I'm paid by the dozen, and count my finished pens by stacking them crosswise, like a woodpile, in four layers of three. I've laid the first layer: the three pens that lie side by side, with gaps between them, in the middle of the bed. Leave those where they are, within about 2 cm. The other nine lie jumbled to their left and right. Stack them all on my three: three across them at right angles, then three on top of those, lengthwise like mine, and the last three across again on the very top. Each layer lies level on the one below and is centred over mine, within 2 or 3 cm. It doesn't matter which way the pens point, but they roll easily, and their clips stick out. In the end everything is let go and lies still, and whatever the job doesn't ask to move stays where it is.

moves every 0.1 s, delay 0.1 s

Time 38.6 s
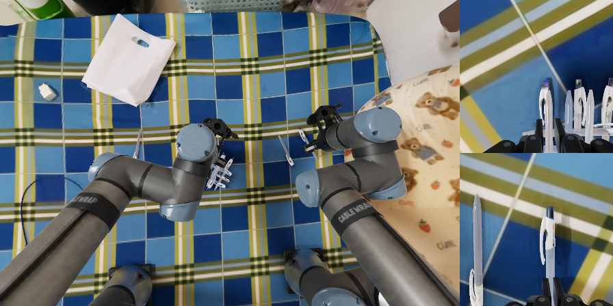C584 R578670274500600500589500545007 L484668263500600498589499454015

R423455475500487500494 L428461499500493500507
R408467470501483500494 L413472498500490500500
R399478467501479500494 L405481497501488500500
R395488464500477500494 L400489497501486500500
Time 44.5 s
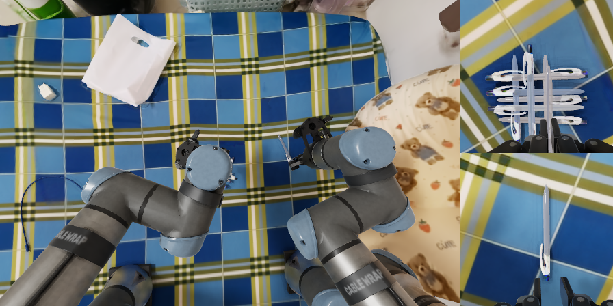C584 R562659261500600500591499540023 L492657253500600500546500589007

hold
hold
hold
hold
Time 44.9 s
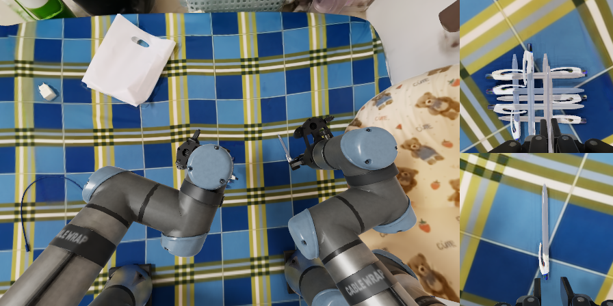C584 R562658261500600500592499540023 L493657253500600500546500589007

hold
R498508503 L498506501
R496516507 L496511503
R491530519 L488521507
R486542529498500499500 L481528510
R484547533 L479532511
R483548536 L478533511501500501493
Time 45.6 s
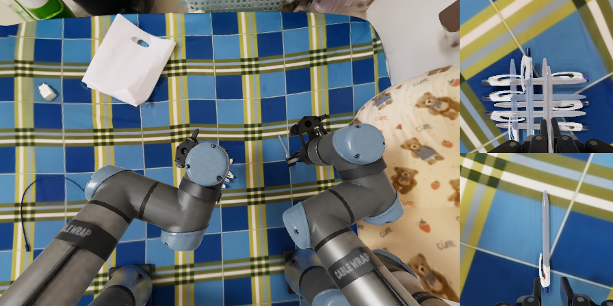C584 R561664265501600500592499540023 L491661254500600500546500589007

R487541527 L483529508
R491534519 L488525506
R495524511 L492519503
R497517506 L496514502
